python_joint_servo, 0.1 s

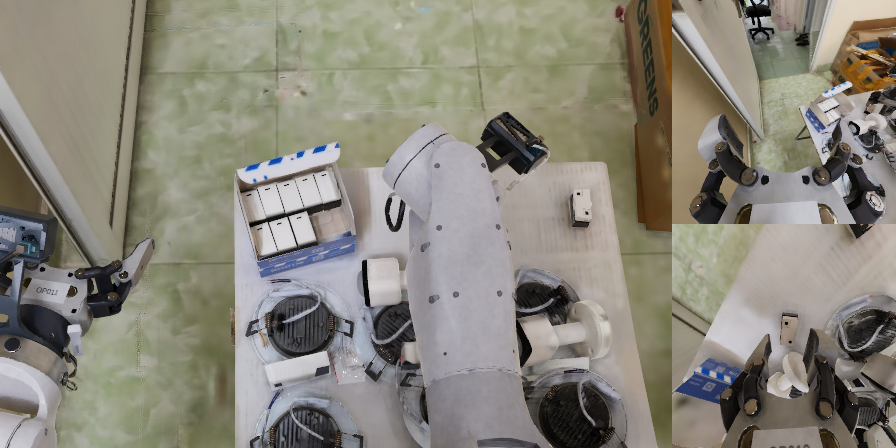R joints -52 -107 100 -47 -106 52 64, 550 -159 46, 22 -22 -95, -71 -70 0, 46. L joints 112 -80 -88 -122 78 -3 -26, 455 232 258, 95 -17 -26, -17 -99 3, 126. Camera 107 -15 1104, 39 1 -92, 3 -100 0
right.servo_j([-0.906, -1.871, 1.747, -0.817, -1.856, 0.899, 1.119])
right.gripper.move(0.046)
left.servo_j([1.953, -1.398, -1.543, -2.130, 1.353, -0.058, -0.452])
left.gripper.move(0.126)

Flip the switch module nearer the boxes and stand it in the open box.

right.servo_j([-0.882, -1.861, 1.775, -0.746, -1.811, 0.891, 1.049])
right.gripper.move(0.045)
